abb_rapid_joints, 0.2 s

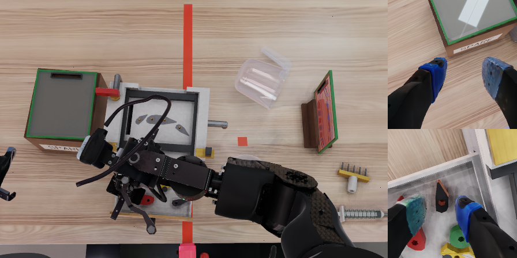R joints 36 -1 -78 77 33 -8 -75, 201 101 82, 9 19 -98, 91 -41 1, 25. L joints -19 -106 71 108 -73 -12 -12, 228 296 202, 63 -31 -71, -44 -90 0, 31. Camera 44 -13 896, 29 0 -96, -1 -100 0
T_ROB_R: MoveAbsJ [35.8,-1.4,-77.8,77.0,32.9,-8.1,-75.4], vmax, fine, tool0;
T_ROB_R: g_MoveTo 24.8;
T_ROB_L: MoveAbsJ [-19.1,-105.6,71.4,107.6,-73.0,-12.2,-11.8], vmax, fine, tool0;
T_ROB_L: g_MoveTo 31.3;

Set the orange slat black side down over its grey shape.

T_ROB_R: MoveAbsJ [34.9,-1.7,-76.4,76.9,32.0,-7.5,-76.1], vmax, fine, tool0;
T_ROB_R: g_MoveTo 16.9;
T_ROB_L: g_MoveTo 32.0;
